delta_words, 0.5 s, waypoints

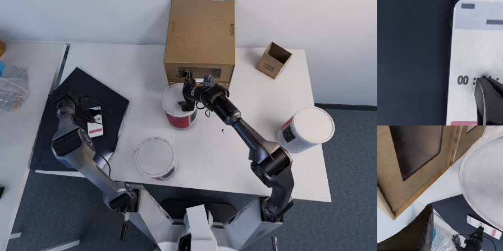R -56 722 416, -51 69 52, 5 62 -78, 99. L -501 927 372, 0 100 5, 97 -1 24, 0. Camera 958, -3 94 34, 100 3 0

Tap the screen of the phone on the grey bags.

R down 17 tipnear 2 ccw 1 tipright 2 open 1 L right 1 down 17 tipaway 0
